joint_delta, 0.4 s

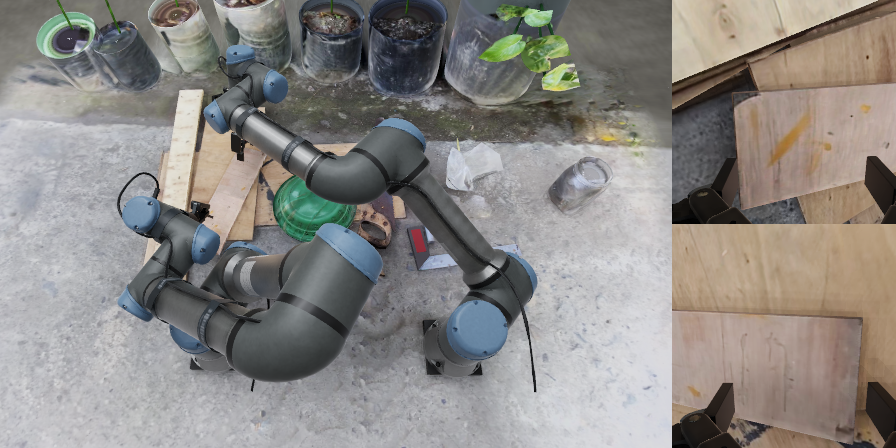R joints -40 -152 -34 -93 108 -27, 574 293 60, -33 8 -94, 90 -26 -34, 88. L joints -27 -52 -157 -57 71 -13, 285 374 73, 32 -10 -94, 91 -25 34, 87. Camera -196 4 1071, 46 0 -89, 2 -100 1

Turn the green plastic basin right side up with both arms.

R495547437536508563500 L446473533515505443499
